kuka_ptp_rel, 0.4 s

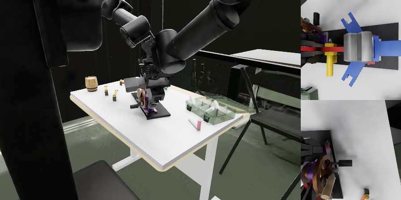R joints 118 -126 -51 -120 43 21 20, 206 -114 48, 16 44 -88, 34 81 47, 0. L joints 113 161 71 -107 -152 -56 28, 275 -30 81, -10 -23 -97, 93 -38 0, 10. Camera -279 -695 402, 59 71 -40, 77 -64 0

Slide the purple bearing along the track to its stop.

R: PTP_REL {A1 -2.94, A2 5.71, A3 1.68, A4 -4.96, A5 2.99, A6 -1.01, A7 3.46}
L: PTP_REL {A1 0.04, A2 -0.01, A3 0.04, A4 -0.03, A5 -0.08, A6 -0.02, A7 0.09}
L: GRIP(21.6)
